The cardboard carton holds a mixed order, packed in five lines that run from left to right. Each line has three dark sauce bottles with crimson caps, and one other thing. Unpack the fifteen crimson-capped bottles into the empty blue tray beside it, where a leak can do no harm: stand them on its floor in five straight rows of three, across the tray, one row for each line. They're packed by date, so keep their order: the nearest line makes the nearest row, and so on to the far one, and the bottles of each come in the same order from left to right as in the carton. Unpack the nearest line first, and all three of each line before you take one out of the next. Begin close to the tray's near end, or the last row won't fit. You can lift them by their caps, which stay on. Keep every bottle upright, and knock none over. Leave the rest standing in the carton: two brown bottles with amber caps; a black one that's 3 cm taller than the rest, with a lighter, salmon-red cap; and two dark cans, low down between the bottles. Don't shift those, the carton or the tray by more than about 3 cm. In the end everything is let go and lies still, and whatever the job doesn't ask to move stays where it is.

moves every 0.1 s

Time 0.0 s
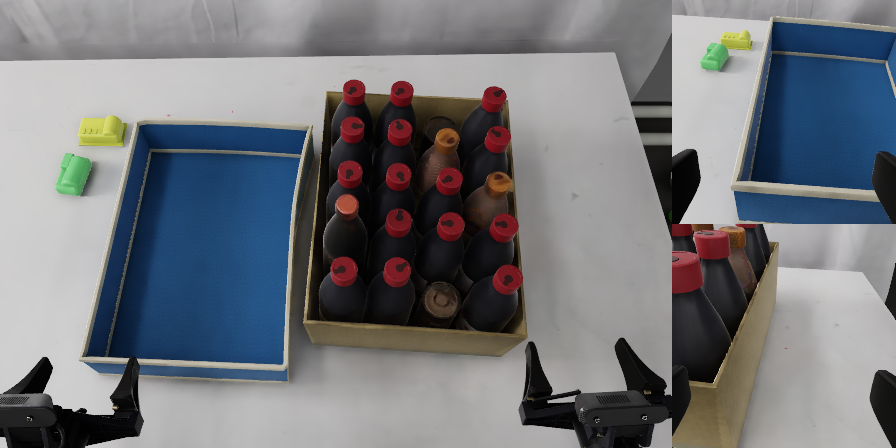C563 R576678302496525597600498505100 L432683297504538592600493499100

L500490502497500501460
L500480504494501503460
L500470509490501504469
L499465514488501505488
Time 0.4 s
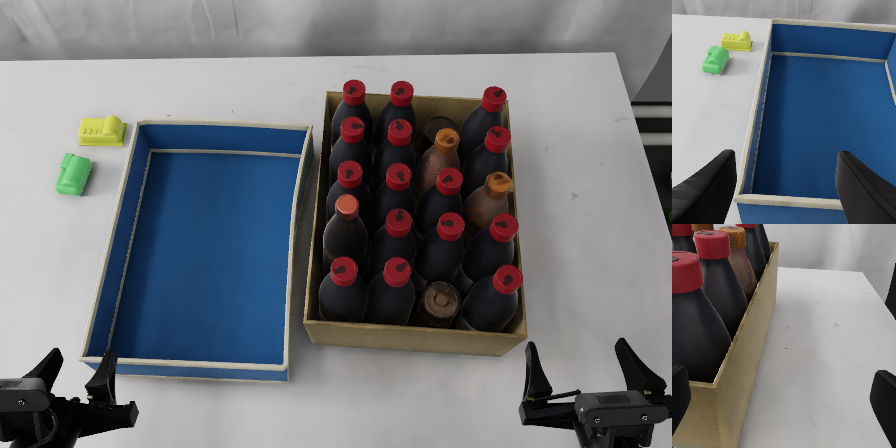C563 R576678302496525597600498505100 L432675298503544590600495499056

L498466518487500505500
L497468521487500505500
L496472524487498504500
L495474526486497502500
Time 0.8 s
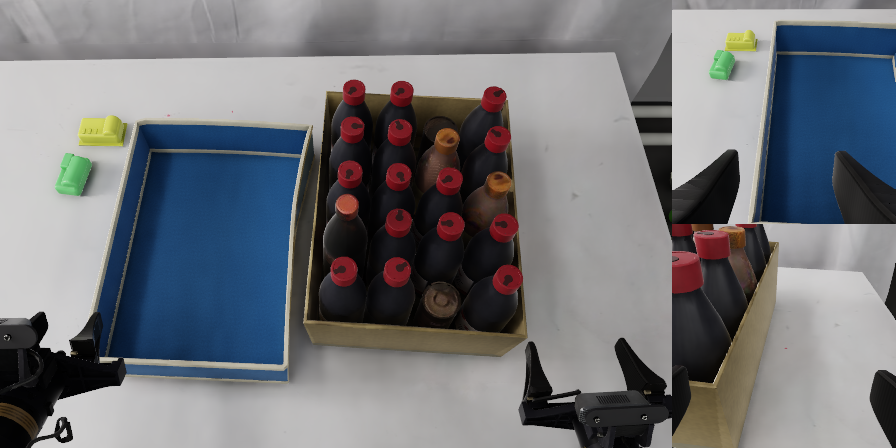C563 R576678302496525597600498505100 L430663305500556583600499500054

L503479525488499501500
L513483522489503500500
L526490516492508500500
L534495510494511500500
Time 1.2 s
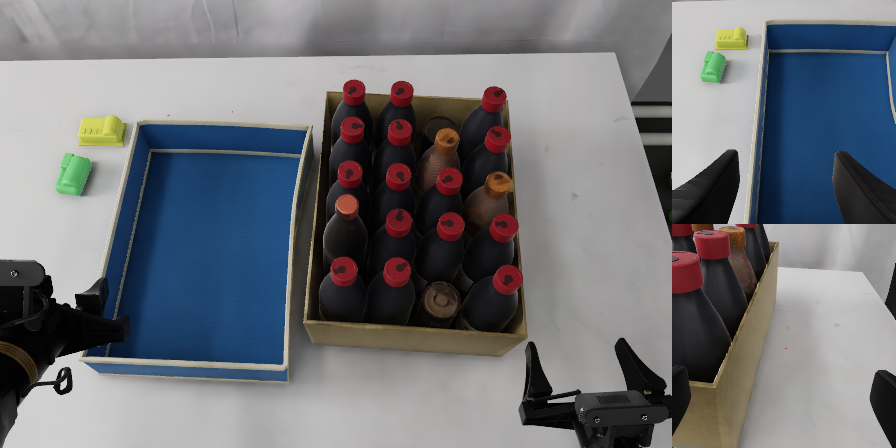C563 R576678302496525597600498505100 L435657312504564577600500495054

L539499506496512500500
L541500504497513500500
L541500503498513500500
L542499502498514500500
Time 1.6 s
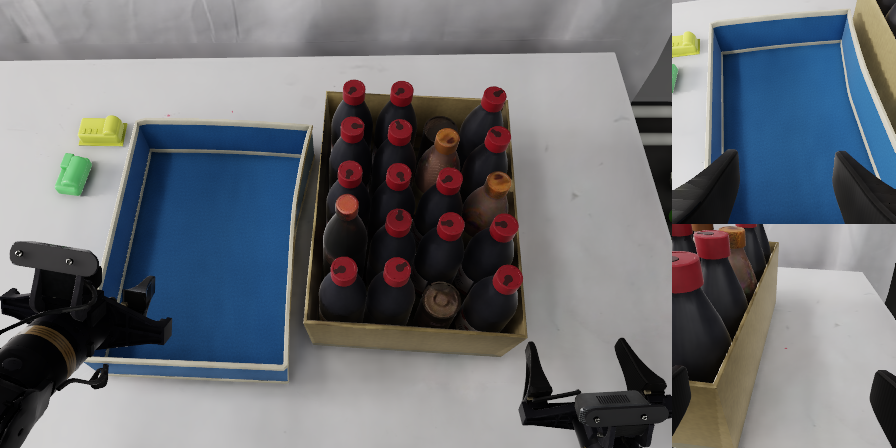C563 R576678302496525597600498505100 L448657313516567573598499479054

L542499503499514500500
L543498503500514500500
L544498504501514500500
L544497504501514499500
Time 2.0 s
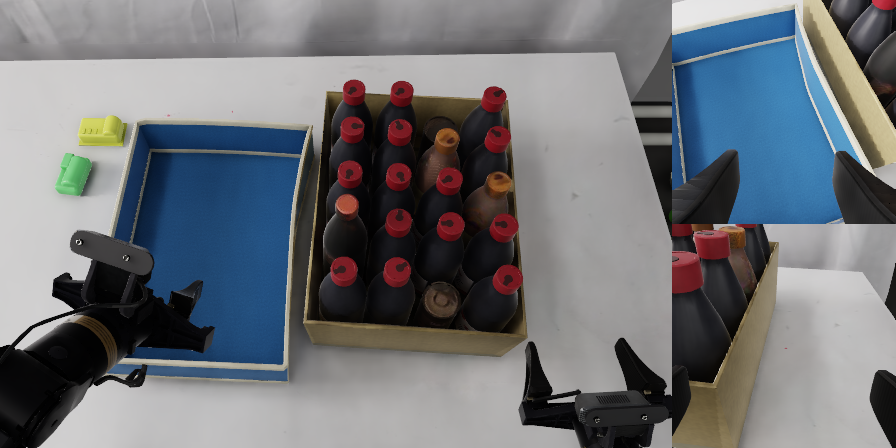C563 R576678302496525597600498505100 L461657314527568568593500464054

L545497504501514499500
L546496503501514499500
L547496503501515499500
L547497502500515499500
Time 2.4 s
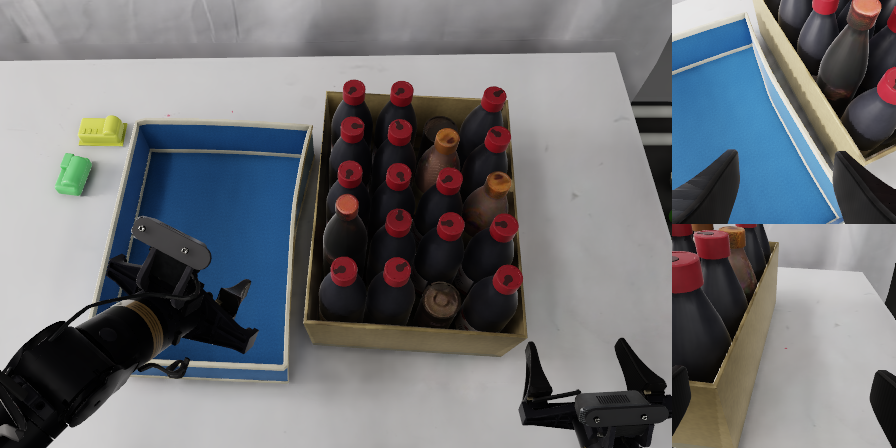C563 R576678302496525597600498505100 L475658315536569563586501450054

L547497502500515498500
L546497501501514498500
L533497501501510498500
L529497501501509499500
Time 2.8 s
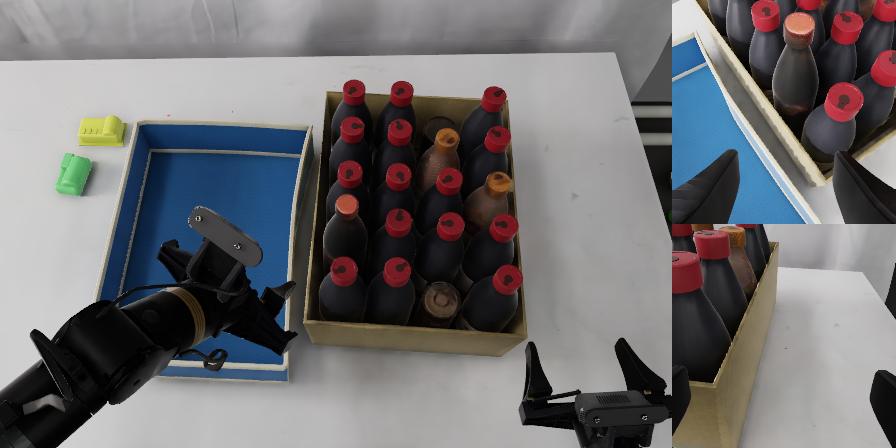C563 R576678302496525597600498505100 L487658316544569557579501438054

L528497501500508499500
L528498501500509499500
L524498501500507498500
L520498501501506498500
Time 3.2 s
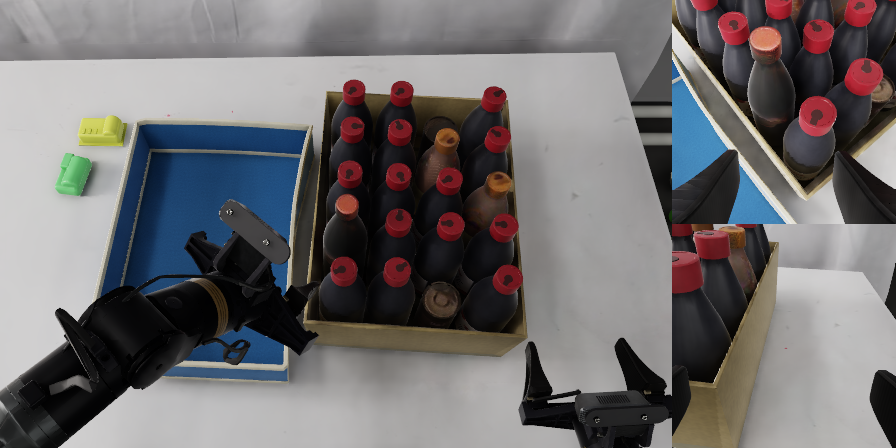C563 R576678302496525597600498505100 L493657316549569553573501432054

L518498501501505498500
L517498501501504498500
L516498501500504498500
L516497501500504498500
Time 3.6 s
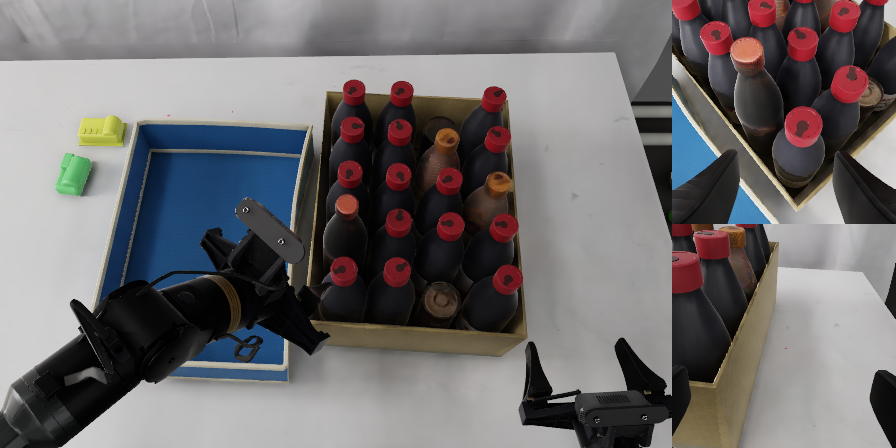C563 R576678302496525597600498505100 L497657316551569551571500429054

L515497500500504499500
L513498500500503499500
L510499500
L507500500
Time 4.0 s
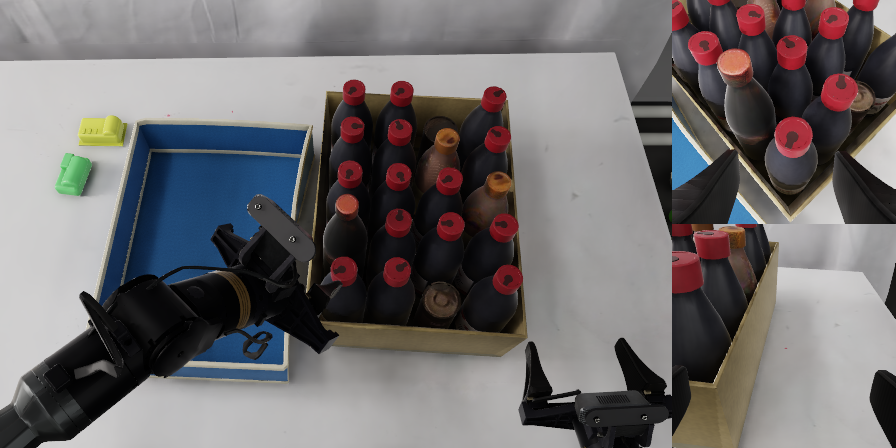C563 R576678302496525597600498505100 L499657316553569550569500427054

L506500500
L505500500
L505500500
L505500500
L504500500
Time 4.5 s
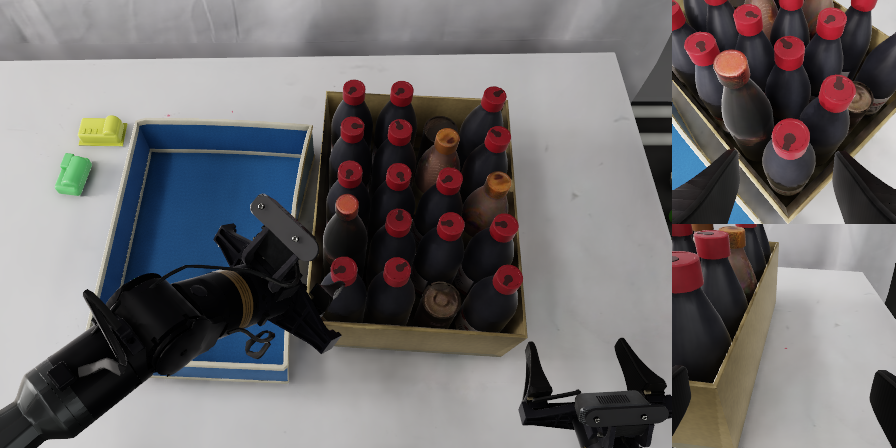C563 R576678302496525597600498505100 L500657316553569549568500427054

L503500500
L502499500
hold
hold
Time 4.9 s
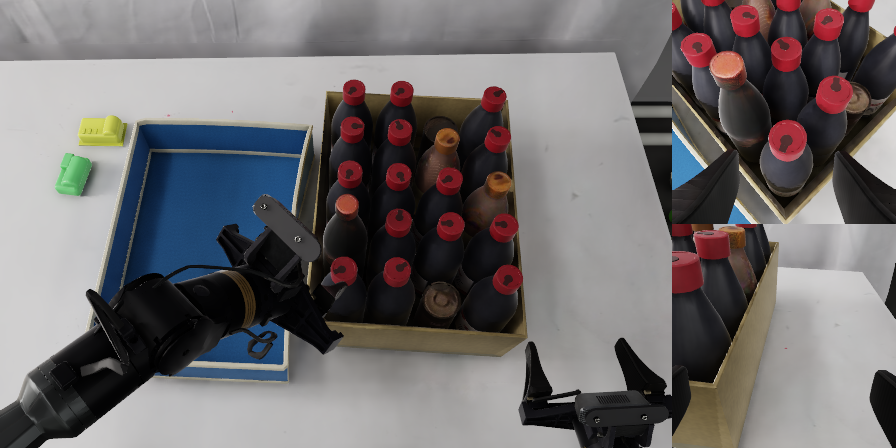C563 R576678302496525597600498505100 L501657316553569549568500427054

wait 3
L506509505
L512517510
L514523512
L512524510
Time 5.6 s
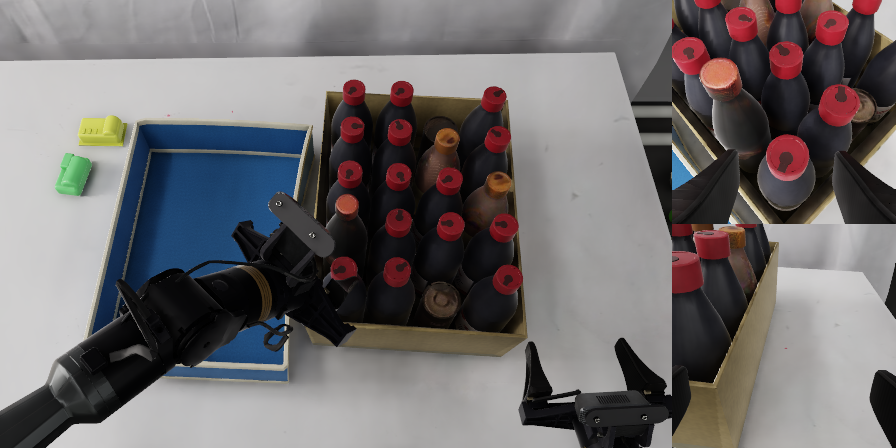C563 R576678302496525597600498505100 L505661320554568550568500427054

L509522507
L505515504
L503513503
L502512502
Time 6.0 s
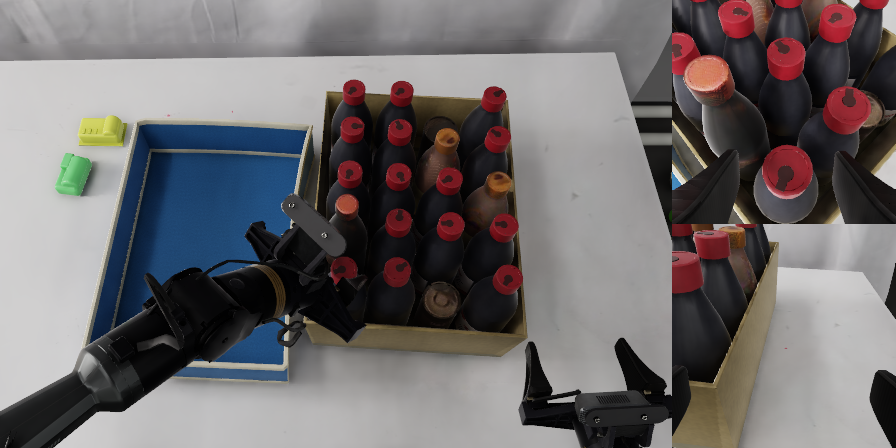C563 R576678302496525597600498505100 L507666322554568550568499427054

L502513502
L502513501
L502513501
L501513501
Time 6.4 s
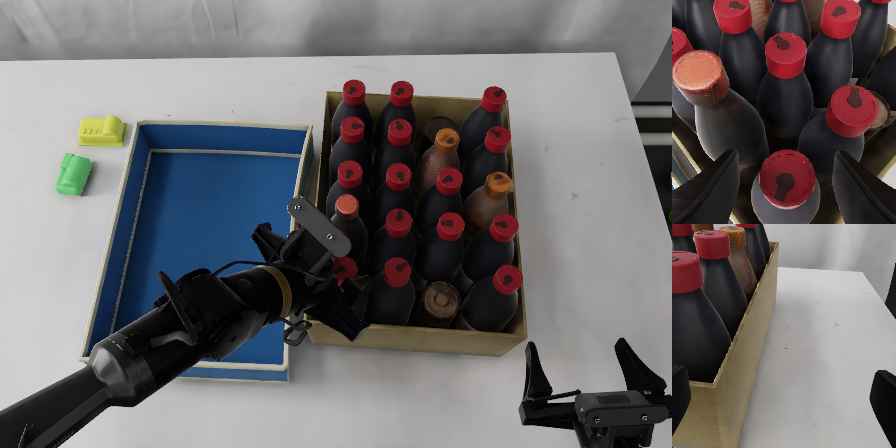C563 R576678302496525597600498505100 L508668323554568550568499427054

L501512501
L500509500
L499507499
L498505499
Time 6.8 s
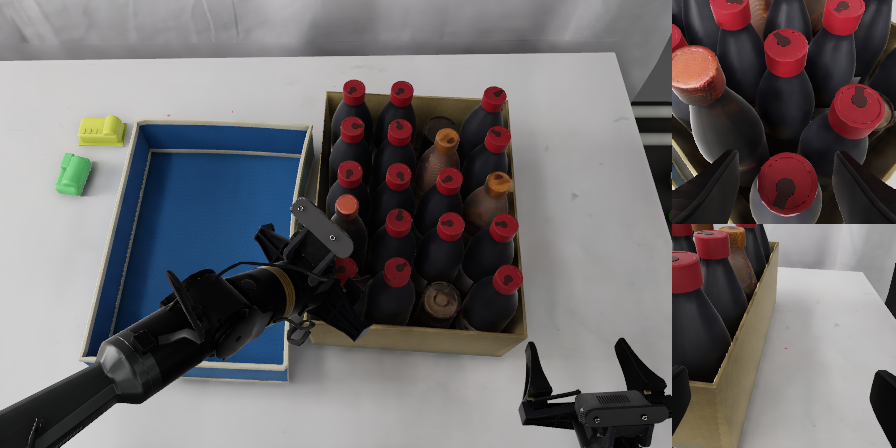C563 R576678302496525597600498505100 L509670323554568550568499427054

L498505498
L498505498
L498505498
L498504499
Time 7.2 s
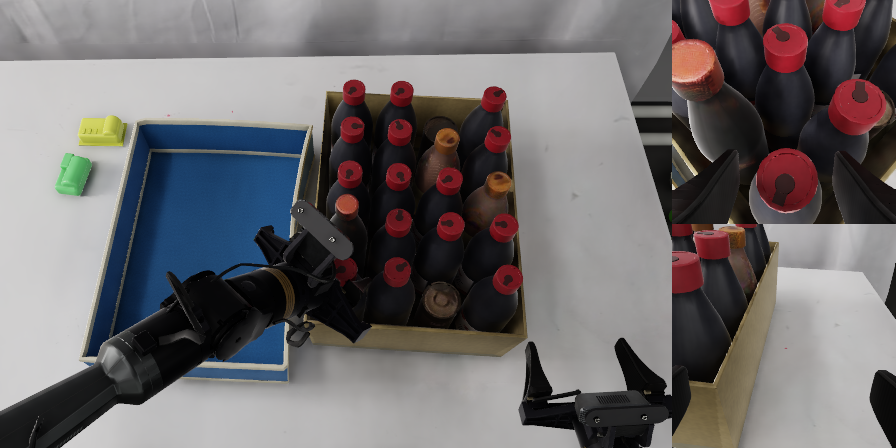C563 R576678302496525597600498505100 L509671323554568549568499427054

L499502500
hold
hold
hold
L500500500500500500460
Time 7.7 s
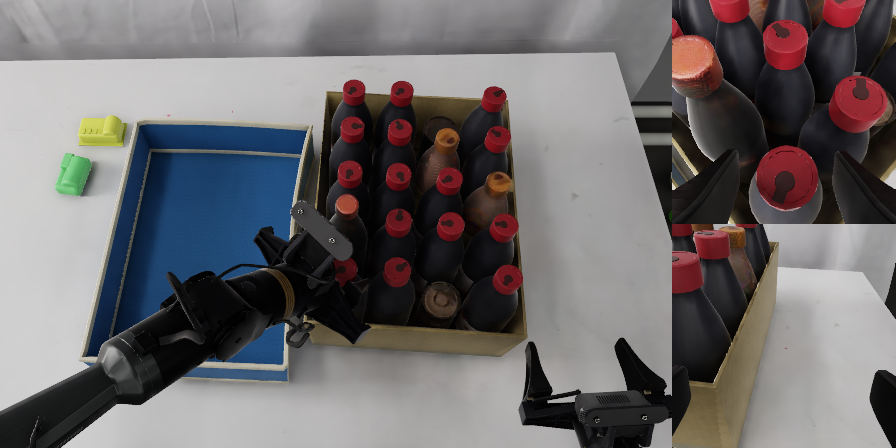C563 R576678302496525597600498505100 L508671323553569549568499427046

L500500500500500500460
L500500500500500500461
L500500500500500500470
L500500500500500500470
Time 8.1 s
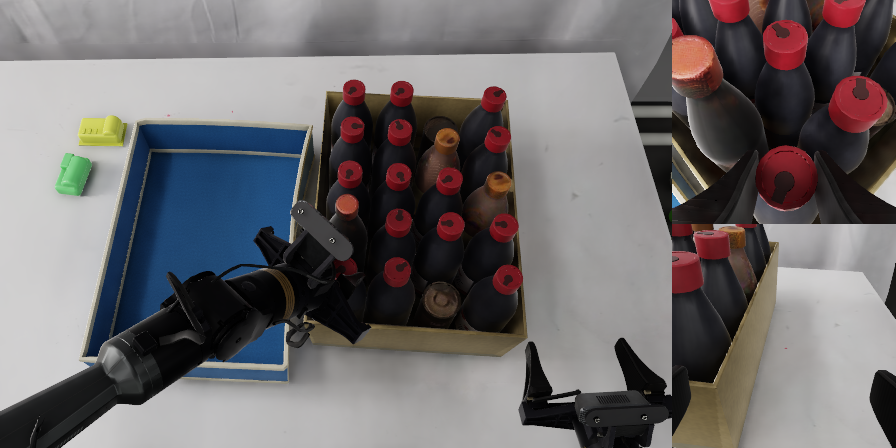C563 R576678302496525597600498505100 L508671323553569549568499427031

L500500500500500500470
L500493500501500499490
L500485501
L500478500
L500471500
L501472501502500498490
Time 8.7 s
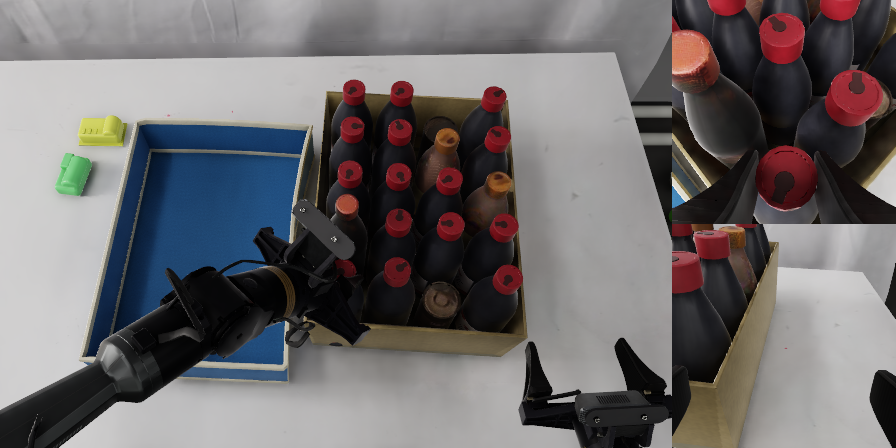C563 R576678302496525597600498505100 L508671322552572546568499426031

L502474502504499496490
L503475503505499495490
L503475504505499495490
L503475504505500495490
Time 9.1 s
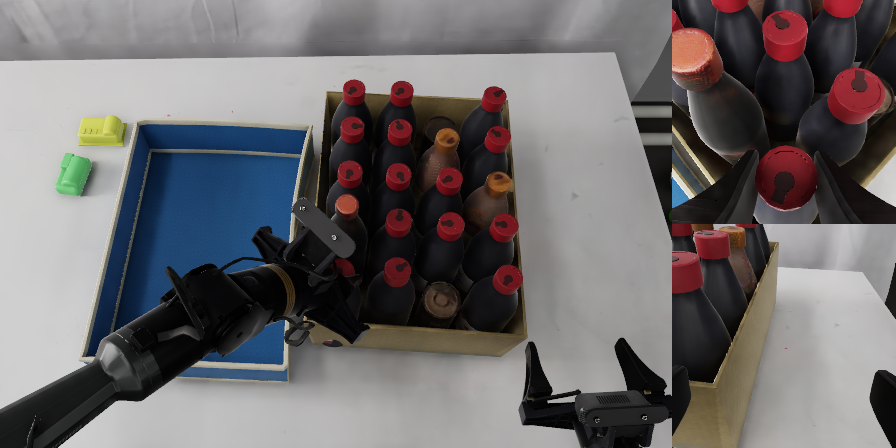C563 R576678302496525597600498505100 L507671322551573547568499427031

L504475504505500495490
L504477503505500495490
L503483502504500496490
L501490502502500498490
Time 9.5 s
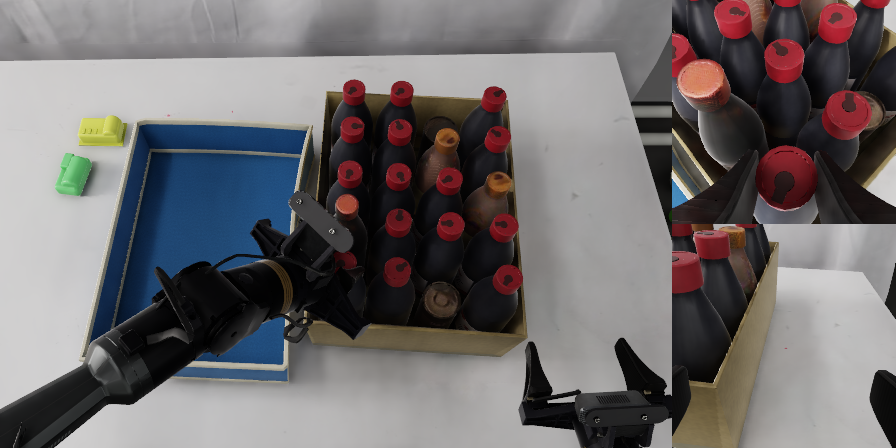C563 R576678302496525597600498505100 L508665322553569549568499427031

L501496502
L501498502
hold
hold
L500487500500498500490
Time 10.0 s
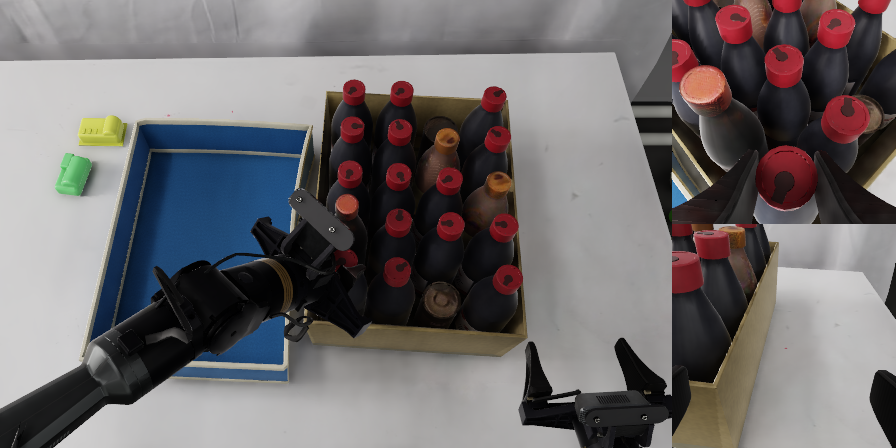C563 R576678302496525597600498505100 L508664323553569549568499427031

L500473500500497499490
L498456499500493499490
L497445497500491500490
L495442495499489499490
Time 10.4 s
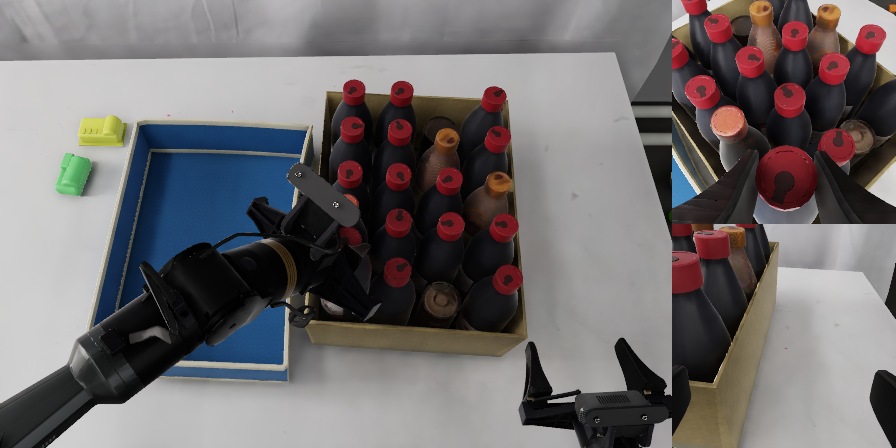C563 R576678302496525597600498505100 L509650323550567554573500431031

L493443495500488499490
L485456496499489499490
L477469496498489500490
L467484498497490502490
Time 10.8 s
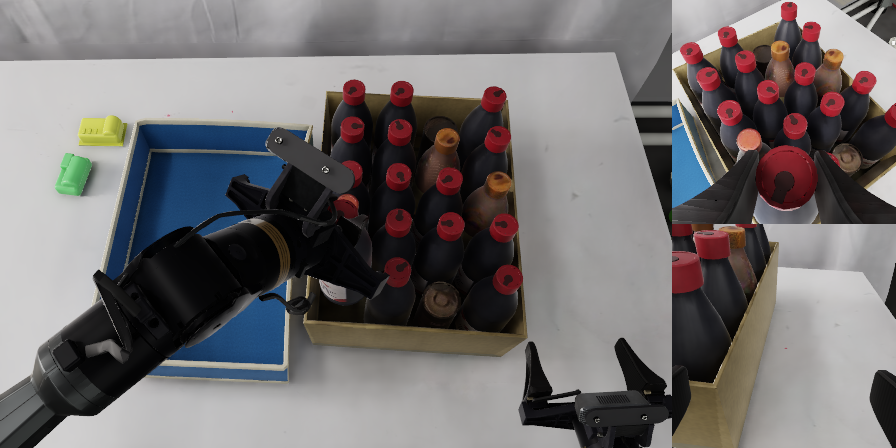C563 R576678302496525597600498505100 L506634322547565560580498439031

L459493499497490504490
L454500500497490504490
L452505500498489503490
L453513500498490503490
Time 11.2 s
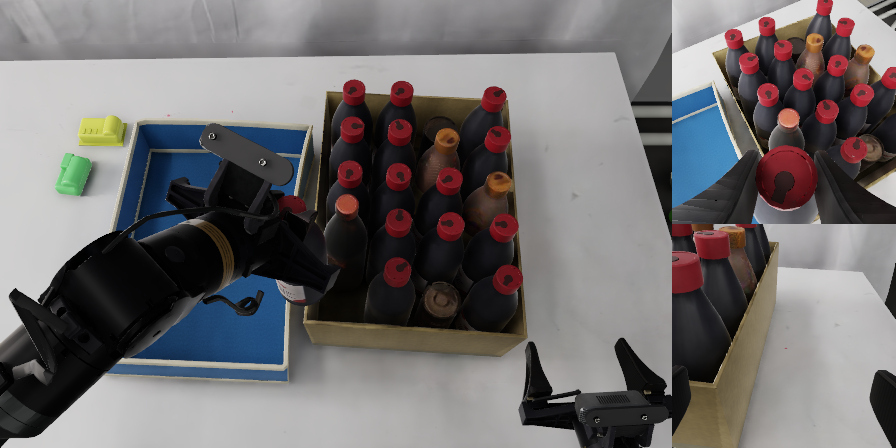C563 R576678302496525597600498505100 L492631321540566563585498448031

L455519500498490503490
L457523500498490503490
L459524500498490502490
L461524501499491501490
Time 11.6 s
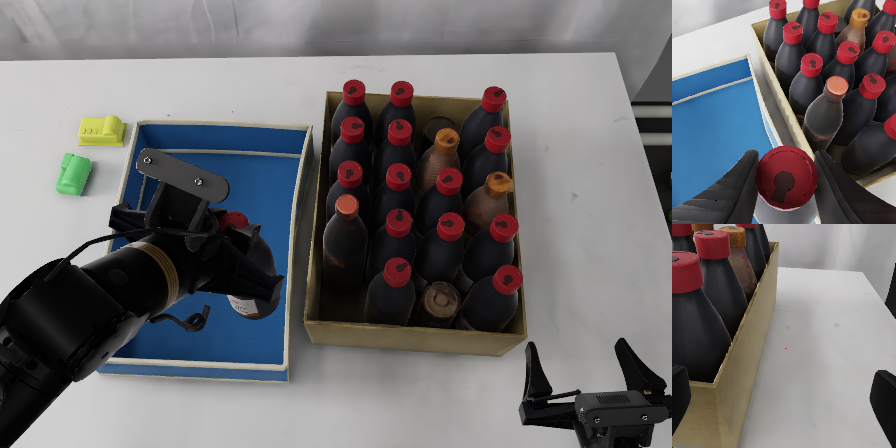C563 R576678302496525597600498505100 L478637319532569565590499457031

L462523501500491501490
L463524501500491501490
L463525500500491501490
L463525500500492501490
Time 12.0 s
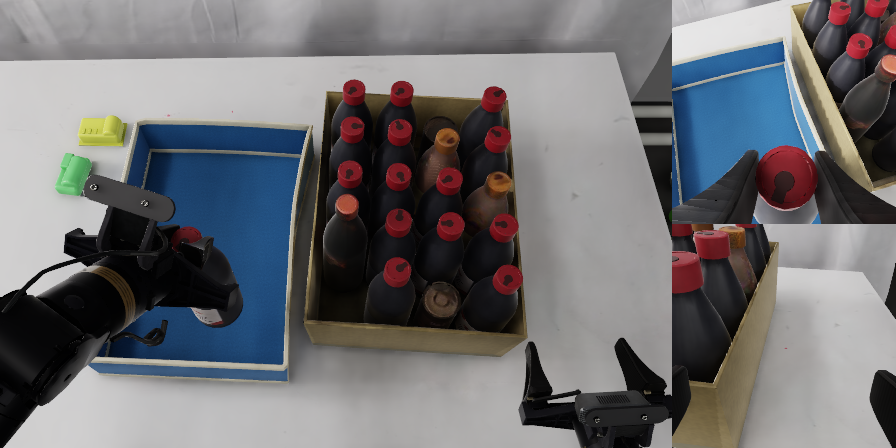C563 R576678302496525597600498505100 L466644319525568569594499467031

L463525499500492501490
L464525499499492501490
L465526499499492500490
L465527498499492500490
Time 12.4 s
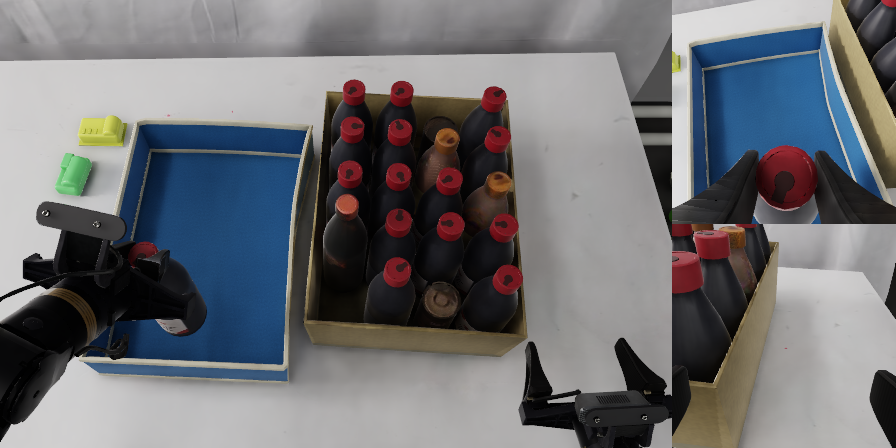C563 R576678302496525597600498505100 L453651318518568571597500476031

L465527498500492500490
L467528497500492501490
L469527497499493501490
L479520498499496500490
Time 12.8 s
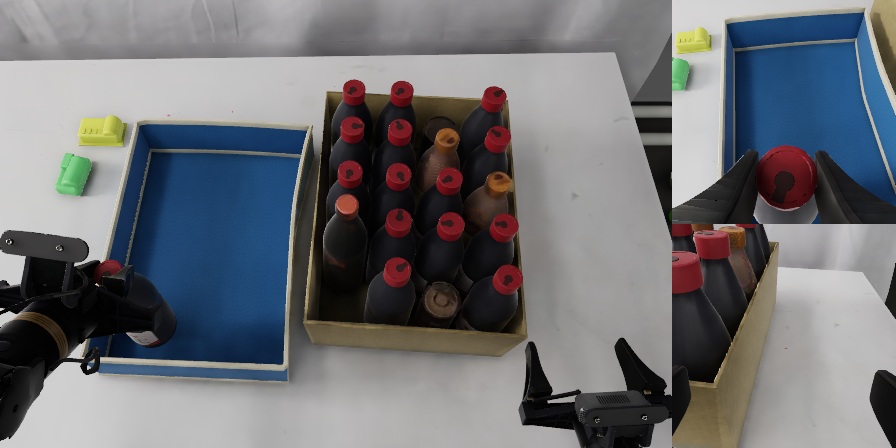C563 R576678302496525597600498505100 L442659316511568572599500485031

L486521499499497500490
L490521499
L491522499499497499490
L493518499
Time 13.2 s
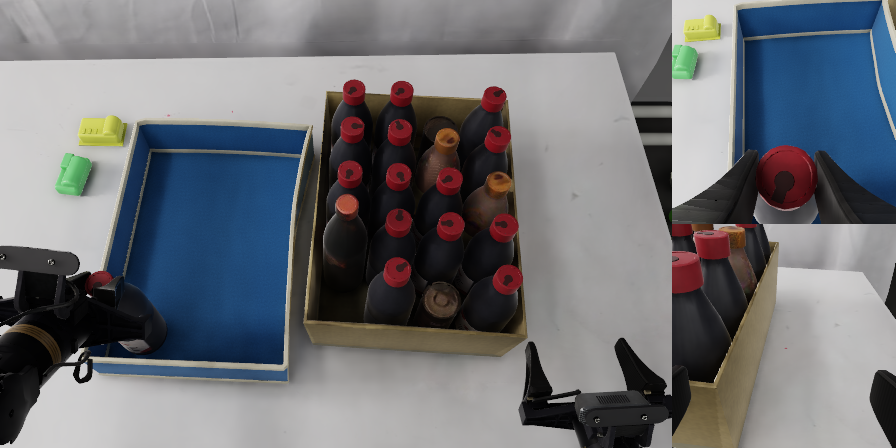C563 R576678302496525597600498505100 L438664315509568573599500487031

L496516500
L498514501
L500514501
L500514501
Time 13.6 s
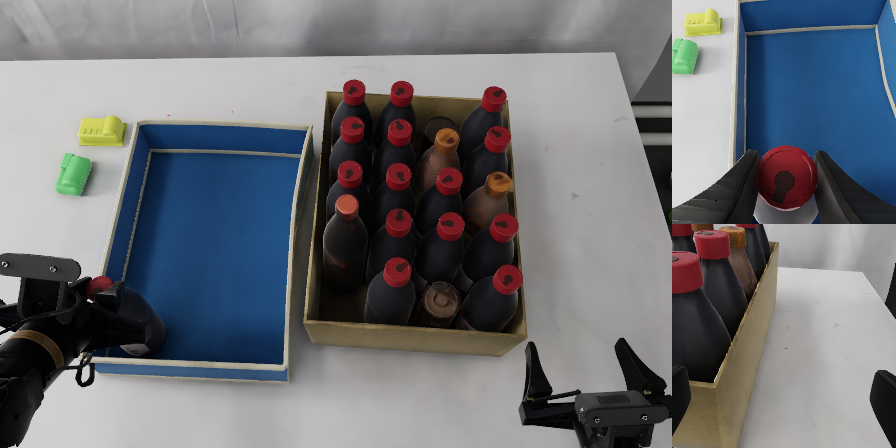C563 R576678302496525597600498505100 L438668315509568573599500488031

L500515500
L500515500
L500514500
L500511501
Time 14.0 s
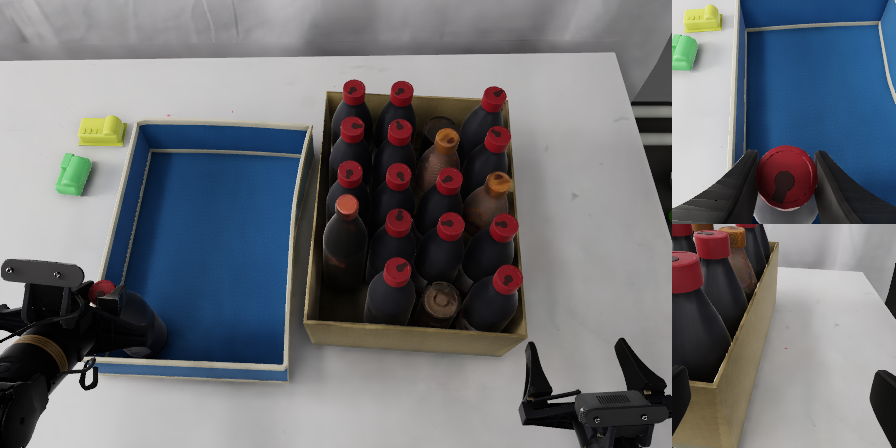C563 R576678302496525597600498505100 L437670315509567573599500488031

L501508501
L501507501
L500508500
L500508500
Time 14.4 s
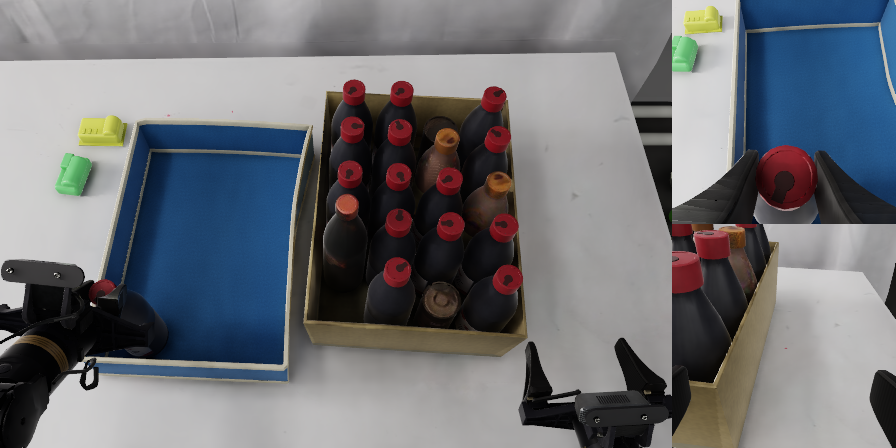C563 R576678302496525597600498505100 L437670315509567574599500488031

L500508500
L500507500
L500505500
L500503500
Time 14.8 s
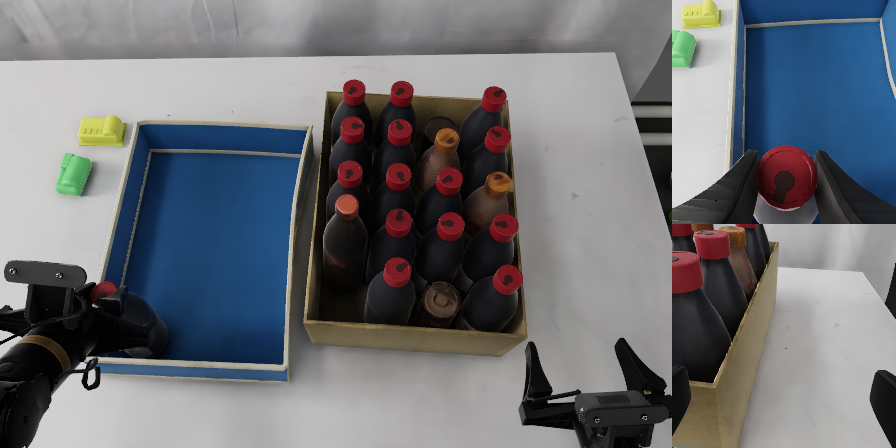C563 R576678302496525597600498505100 L437672315509568573599500488031

hold
hold
hold
L500501499499500500524
L500501499499500500524
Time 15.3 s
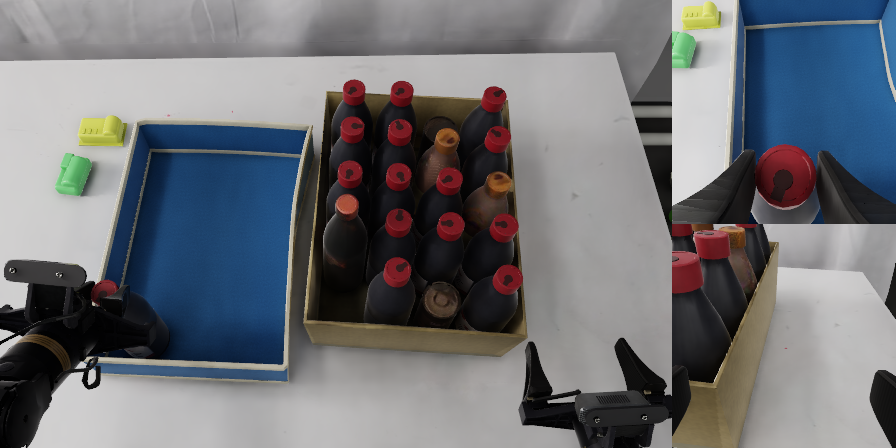C563 R576678302496525597600498505100 L438671316509567574599500488043

L501491496499501500519
L502485490497501501500
L514483489496505501500
L523485488495508501500
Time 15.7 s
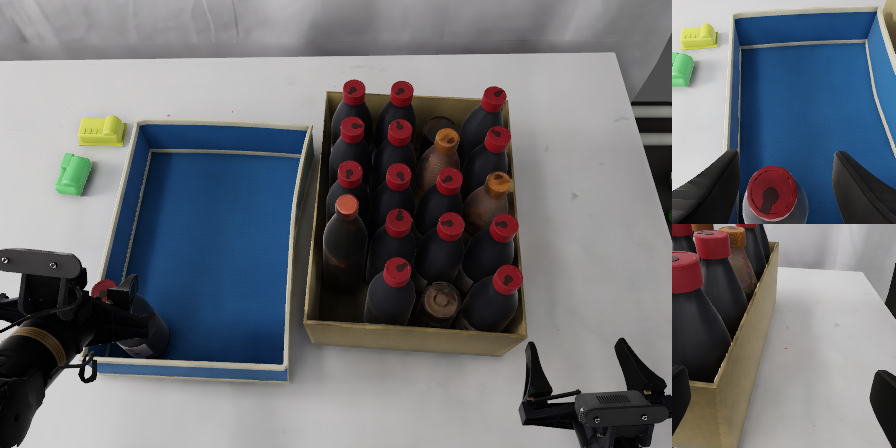C563 R576678302496525597600498505100 L441663316512565575599499485053

L532493490495511502500
L536499492495511502500
L538505494495511503500
L537509496494511503500
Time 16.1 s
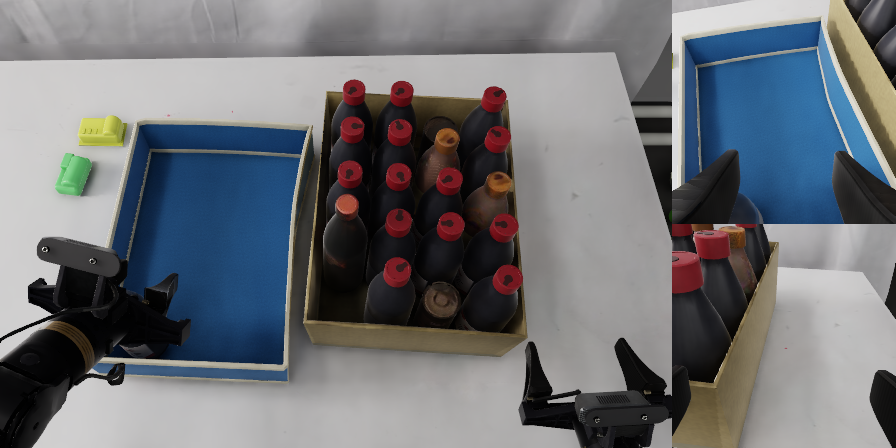C563 R576678302496525597600498505100 L454659316523564573596498471053

L537511498495510503500
L537511499496511503500
L538509500497510503500
L539508500498511503500
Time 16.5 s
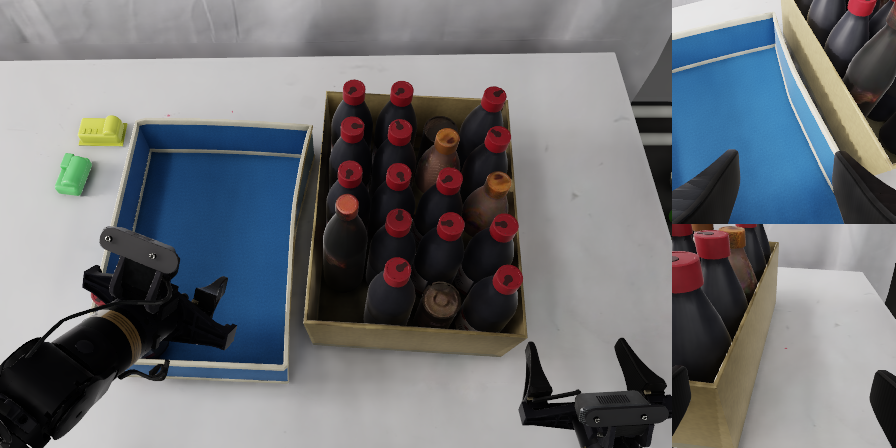C563 R576678302496525597600498505100 L468660316533566568591498459053

L539508500498510503500
L539509500498511503500
L539508500498511503500
L539508501498511503500
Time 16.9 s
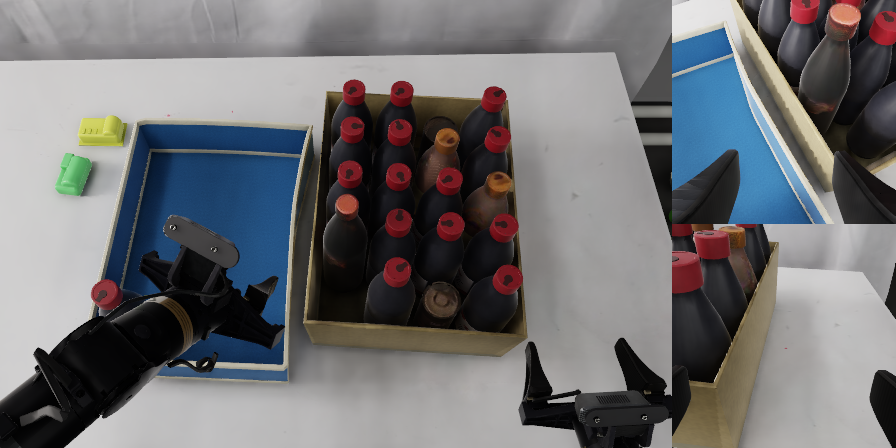C563 R576678302496525597600498505100 L482661318540566563585498448053

L539508500498511503500
L539509499498511503500
L540509499499512503500
L540509498499512504500
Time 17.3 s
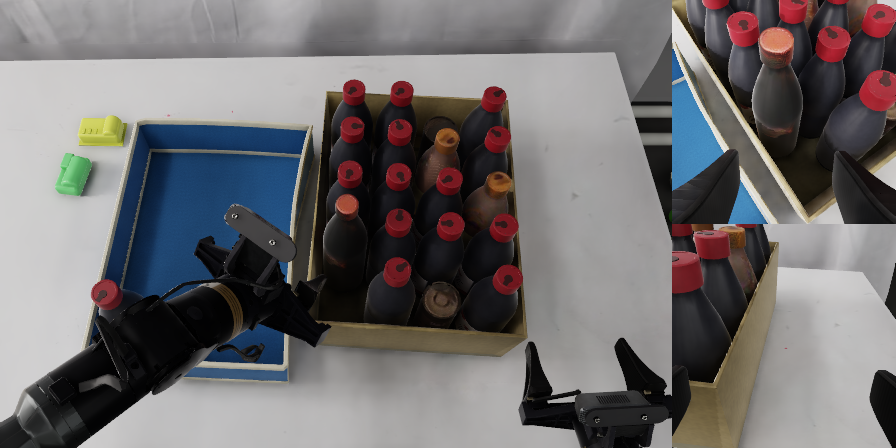C563 R576678302496525597600498505100 L496662319548566558578498437053

L540509498499512503500
L539509498498511503500
L526509498498508503500
L522509497498507503500
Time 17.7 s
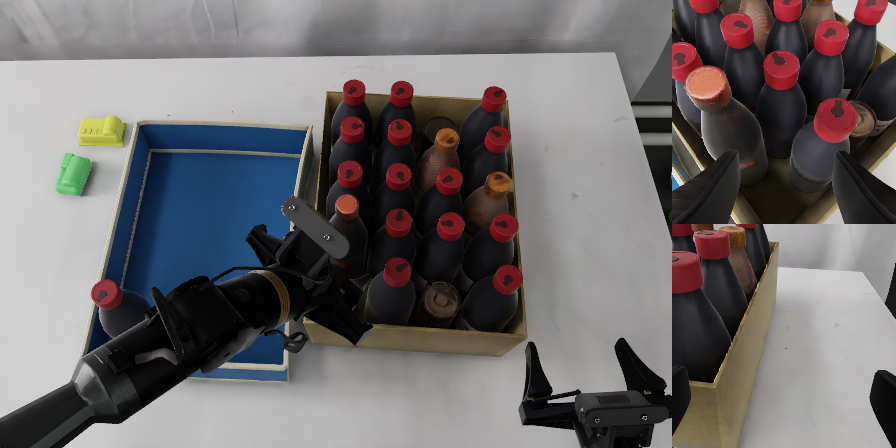C563 R576678302496525597600498505100 L509662320554566552570499429053

L520509497499506504500
L521508497499507504500
L516508497498505503500
L512508497498505503500
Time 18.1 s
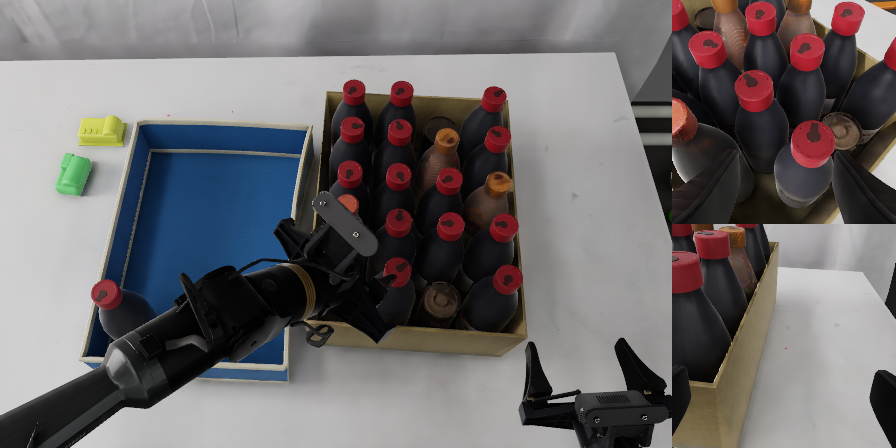C563 R576678302496525597600498505100 L516662321557566549566499425053

L510509496498504503500
L509509496498504504500
L508509496498504504500
L507509496498504504500
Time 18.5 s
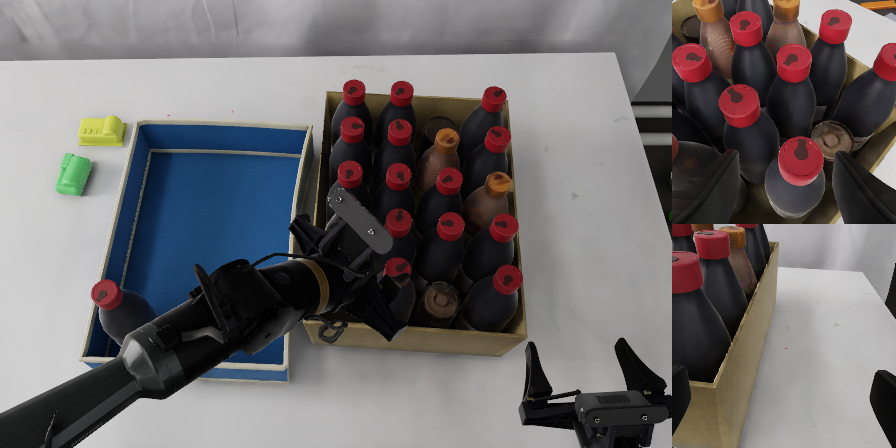C563 R576678302496525597600498505100 L519662322559566547563499423053

L506510495498503504500
L506510495498503504500
L503510495498502504500
L500509496498502504500
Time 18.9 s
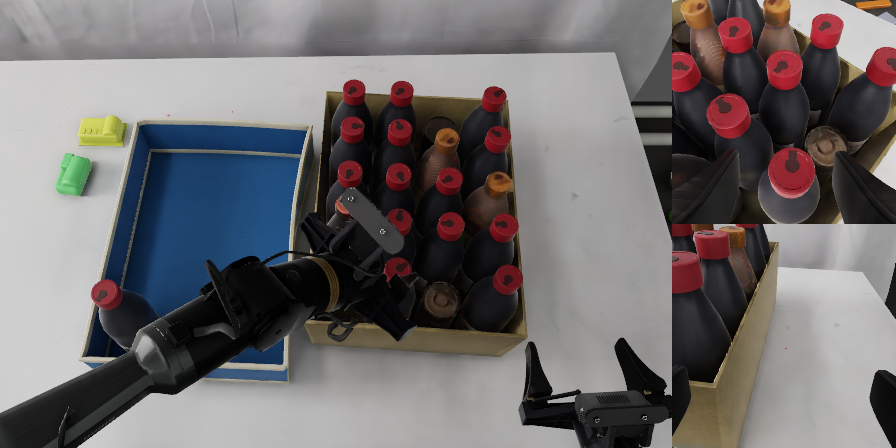C563 R576678302496525597600498505100 L522662322560566546562499421053

L498509495497501504500
L497509495497501504500
L496510495497501504500
L496511495497501504500
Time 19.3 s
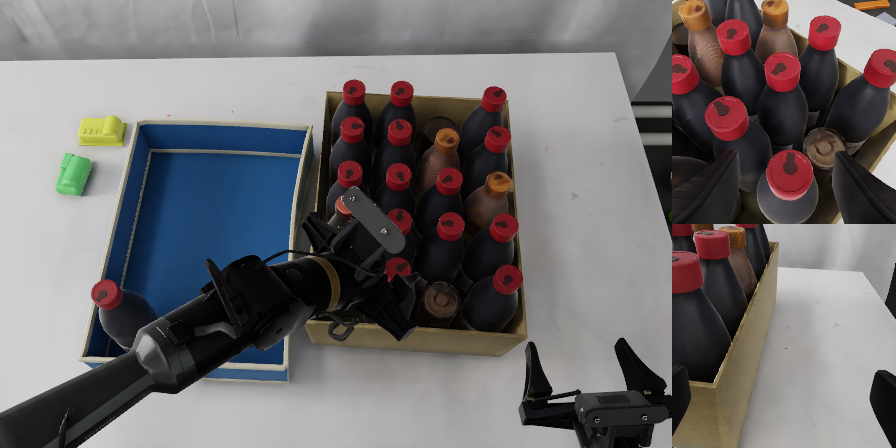C563 R576678302496525597600498505100 L522662322560566546561499421053

L496510496498501504500
L497508497498500503500
L498506498
L498504498
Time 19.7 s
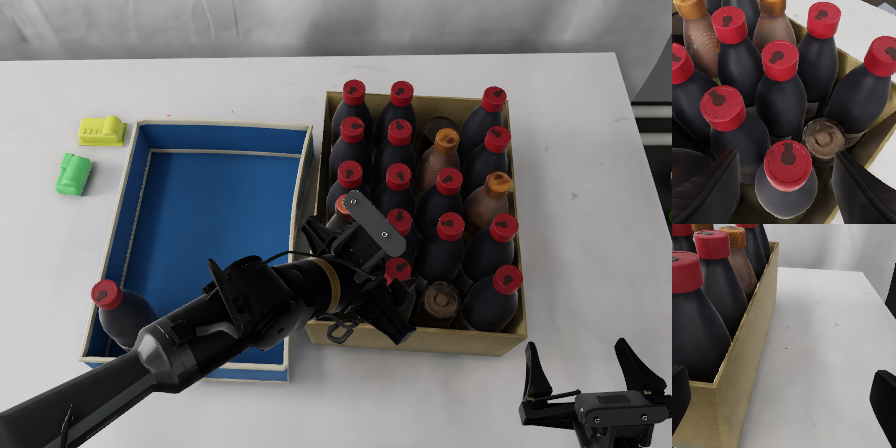C563 R576678302496525597600498505100 L522664321558568544561499421053

L499503499
hold
hold
hold
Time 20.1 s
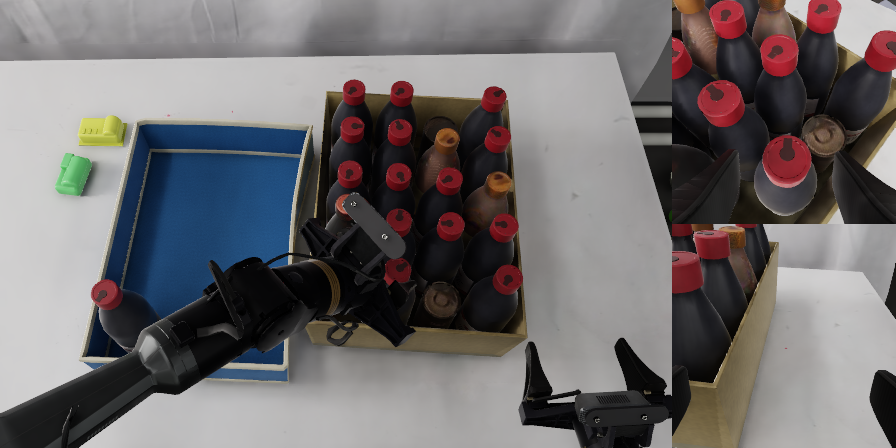C563 R576678302496525597600498505100 L521665320558569544561499421053

hold
L502504502
L504509503
L506511504
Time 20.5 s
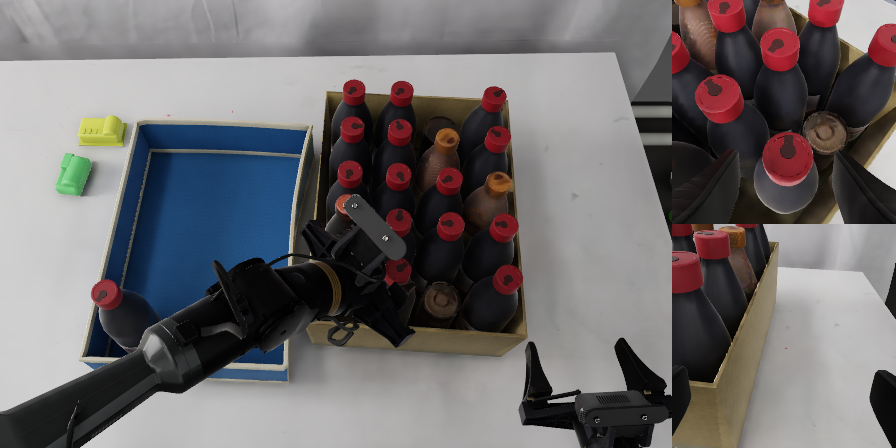C563 R576678302496525597600498505100 L522667321557570543561499421053

L506506504
L506503504
L505502504
L506504505
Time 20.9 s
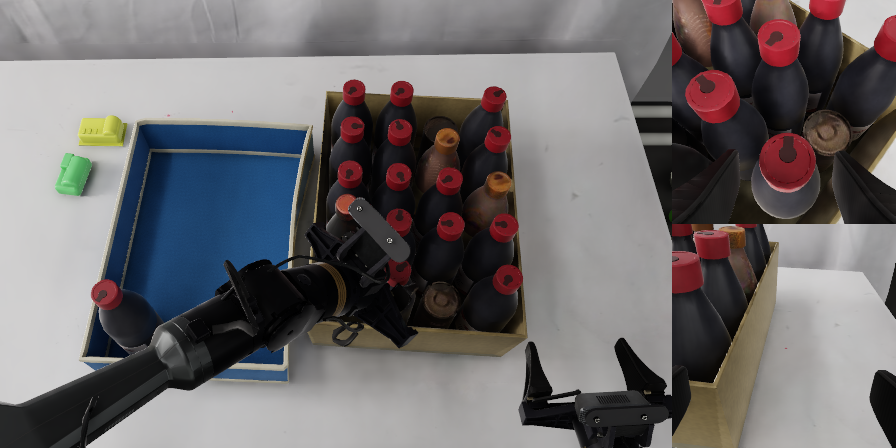C563 R576678302496525597600498505100 L523670321557570543561499421053

L506505505
L506505504
L505502503
L504499502
